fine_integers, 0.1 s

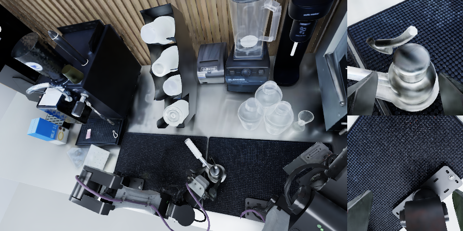R 94 -370 237, 44 -34 -83, -69 -71 -8, 87. L 95 -88 63, 84 -51 -18, -52 -85 -4, 68. Camera 7 -201 810, 38 36 -85, 18 -93 -32
9432,-37002,23658,26508,-11136,8449,8698,9503,-8808,6253,21049,-6283,17745,6757

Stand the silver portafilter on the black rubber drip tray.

9433,-37021,23650,26510,-11153,8443,8696,9894,-9971,7015,20823,-5945,17535,2790
